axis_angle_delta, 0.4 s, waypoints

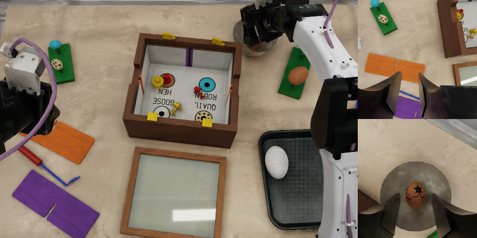R 595 -210 61, 58 32 -75, 48 -87 0, 57. L 309 270 202, 74 -20 -64, -27 -96 -1, 30. Camera 0 2 855, 40 0 -92, -1 -100 0

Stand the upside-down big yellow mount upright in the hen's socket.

right position: 0.0 0.1 4.9; rotation: 0.18 -0.98 0.01 0.5; gripper: 5.9
left position: 0.0 0.0 0.0; rotation: -0.15 0.88 -0.44 0.1; gripper: 3.0
